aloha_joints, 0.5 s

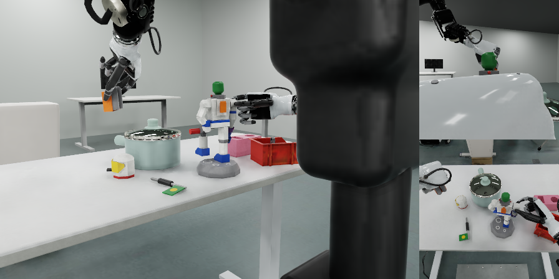R joints 11 -29 42 103 -68 -25 6, 381 -78 191, 21 92 33, 97 -22 1, 25, tips -67 133 179, -67 174 195, -65 125 142, -84 131 131, -103 137 119. L joints -133 29 77 -109 95 26 27, 465 230 215, 32 20 -93, 63 -78 5, 43, tips 38 107 195, 41 182 210, 46 124 155, 66 127 146, 87 134 139. Camera -271 556 254, 75 -64 -18, -65 -76 0
[-2.316, 0.502, 1.347, -1.898, 1.656, 0.446, 0.477, 0.46, 0.038, 0.107, 0.195, 0.041, 0.182, 0.210, 0.046, 0.124, 0.155, 0.066, 0.127, 0.146, 0.087, 0.134, 0.139, 0.196, -0.513, 0.728, 1.801, -1.180, -0.437, 0.100, 0.28, -0.067, 0.133, 0.179, -0.067, 0.174, 0.195, -0.065, 0.125, 0.142, -0.084, 0.131, 0.131, -0.103, 0.137, 0.119]

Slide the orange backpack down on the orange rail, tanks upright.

[-2.505, 0.597, 1.235, -2.027, 1.930, 0.491, 0.275, 0.00, 0.038, 0.107, 0.195, 0.041, 0.182, 0.210, 0.045, 0.124, 0.155, 0.066, 0.127, 0.146, 0.087, 0.134, 0.139, 0.196, -0.513, 0.728, 1.801, -1.180, -0.437, 0.100, 0.00, -0.067, 0.133, 0.179, -0.067, 0.174, 0.195, -0.065, 0.125, 0.142, -0.084, 0.131, 0.131, -0.103, 0.137, 0.119]
